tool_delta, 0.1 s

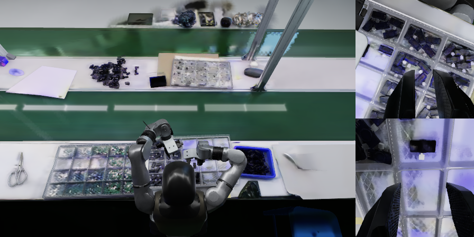R 127 989 367, -1 100 -2, -1 2 100, 39. L -23 888 357, 20 86 -46, -91 -1 -41, 15. Camera 1086, 1 84 54, 100 -1 0

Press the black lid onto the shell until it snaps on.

R499502498499500501499 L500500500500500500499
